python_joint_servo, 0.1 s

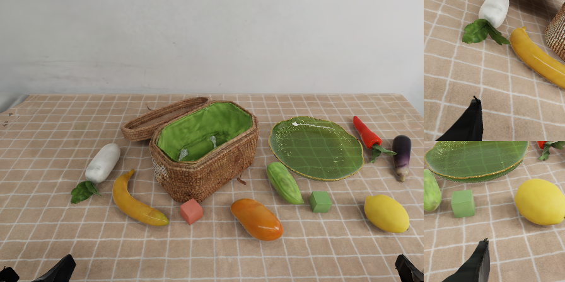R joints -2 -1 1 -4 25 9, 170 -315 117, 92 -7 -38, -11 -99 -7, 99. L joints -5 0 -1 -4 28 -17, 168 276 121, 91 -11 -40, 3 -95 32, 99. Camera 15 27 516, 74 -1 -67, 0 -100 1
right.servo_j([-0.044, -0.011, 0.023, -0.077, 0.439, 0.151])
right.gripper.move(0.099)
left.servo_j([-0.088, -0.008, -0.011, -0.071, 0.495, -0.294])
left.gripper.move(0.099)

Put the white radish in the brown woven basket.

left.servo_j([-0.090, 0.096, -0.092, -0.063, 0.514, -0.280])
